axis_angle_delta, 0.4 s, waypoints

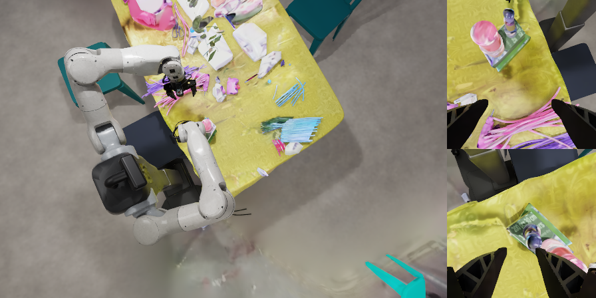R 314 50 184, 0 0 -100, 34 94 0, 39. L 357 268 242, -9 -26 -96, -94 34 0, 82. Camera 324 -162 1429, 6 9 -99, 87 -49 1

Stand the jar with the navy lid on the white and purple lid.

right position: -2.5 -6.0 4.6; rotation: 0.57 -0.58 -0.57 0.3; gripper: 4.0
left position: 0.0 0.0 0.0; rotation: 0.73 -0.33 -0.59 0.1; gripper: 8.2
